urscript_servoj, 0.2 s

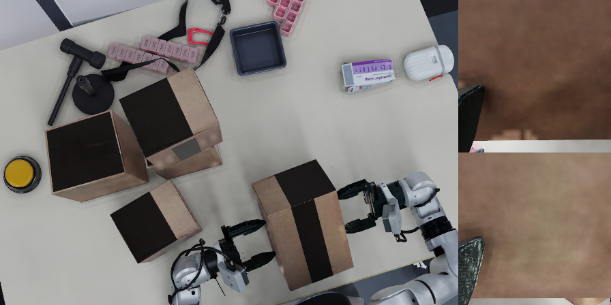R joints -10 -57 10 7 54 -52 84, 198 -129 181, -1 100 -1, 75 1 66, 82. L joints -10 33 -3 -20 -19 -25 -69, 199 28 183, 4 -100 -2, -74 -2 -67, 82. Camera 200 105 1547, 14 -5 -99, -33 -94 0
servoj([-0.1672, -0.9936, 0.1720, 0.1175, 0.9408, -0.9010, 1.4668]) # right
rq_move(0) # right
servoj([-0.1815, 0.5836, -0.0593, -0.3469, -0.3263, -0.4300, -1.1992]) # left
rq_move(0) # left

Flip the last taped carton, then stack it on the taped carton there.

servoj([-0.3314, -0.9964, 0.2198, 0.1155, 0.8493, -0.9797, 1.3562]) # right
servoj([-0.2452, 0.6298, 0.0344, -0.3852, -0.3022, -0.4727, -1.1778]) # left
